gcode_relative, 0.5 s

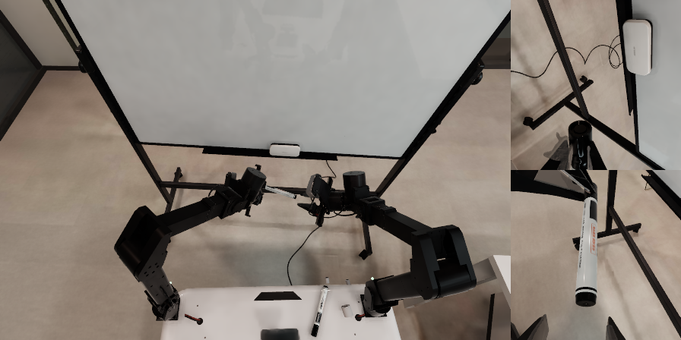R 306 -120 110, 33 80 -50, 92 -38 0, 40. L 361 22 113, 65 -28 -70, 65 -27 71, 15. Camera -127 27 919, 57 1 -82, -1 -100 -2

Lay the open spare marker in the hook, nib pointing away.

T1 G91 G1 X15.8 Y35.9 Z-2.4 A-0.7 B0.0 C0.1 S40.3
T2 G91 G1 X0.0 Y0.0 Z0.0 A0.0 B0.0 C0.0 S0.0
